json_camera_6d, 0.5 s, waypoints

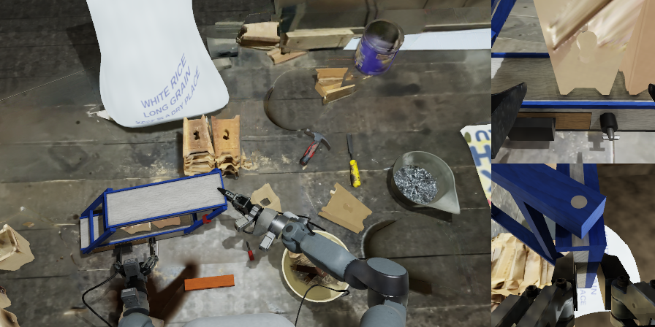R -84 91 1347, -84 -50 23, 0 -43 -90, 16. L -367 272 1356, -19 -69 70, 98 -18 9, 96. Camera 1494, 1 -43 -90
{"right": {"position": [-0.084, 0.091, 1.347], "rotation": [-0.549, 0.755, -0.359, 0.001, -0.429, -0.903], "gripper": 0.016}, "left": {"position": [-0.367, 0.272, 1.356], "rotation": [-0.063, -0.703, -0.709, 0.979, -0.182, 0.094], "gripper": 0.096}}

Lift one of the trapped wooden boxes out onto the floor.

{"right": {"position": [-0.160, 0.087, 1.302], "rotation": [-0.543, 0.756, -0.365, 0.012, -0.428, -0.903], "gripper": 0.003}, "left": {"position": [-0.367, 0.272, 1.356], "rotation": [-0.063, -0.703, -0.709, 0.979, -0.182, 0.094], "gripper": 0.097}}
